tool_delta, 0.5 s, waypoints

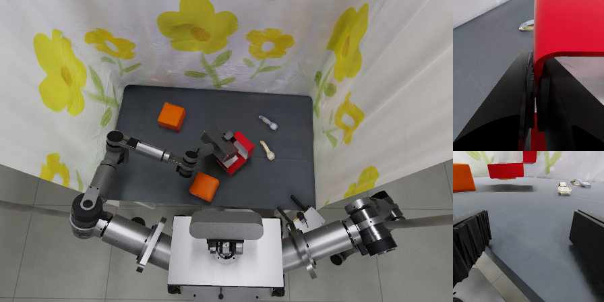R 264 1279 155, -62 14 77, 78 0 63, 72. L 34 1169 432, 56 67 49, 67 -1 -74, 2. Camera 1301, 0 95 30, 100 0 0

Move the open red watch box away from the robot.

R500500500500500500499 L493476494506500495498
